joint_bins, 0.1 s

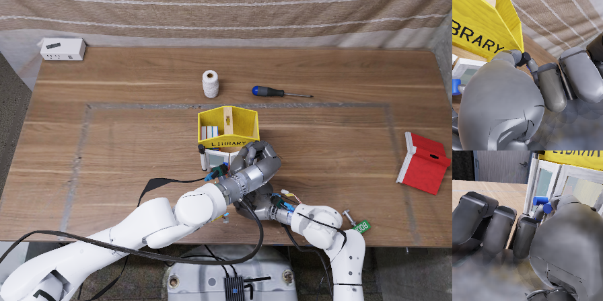R joints -69 -1 5 -107 113 -54 -45, 480 -1 136, 74 59 34, 20 -67 72, 12, tips -32 -154 229, -28 -171 229, -14 -149 134, 6 -152 126, 27 -156 120. L joints 28 44 53 -137 133 -38 -11, 504 -59 229, 97 0 -24, 1 -100 5, 11, tips -37 156 228, -38 174 228, -9 137 133, 10 139 129, 36 142 125. Camera 108 25 1037, 43 -1 -90, -1 -100 0

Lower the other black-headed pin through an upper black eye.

128 128 128 128 128 128 128 0 128 128 128 128 128 128 128 128 128 128 128 128 128 128 128 128 128 128 128 128 128 128 72 128 128 128 128 128 128 128 128 128 128 128 128 128 128 128
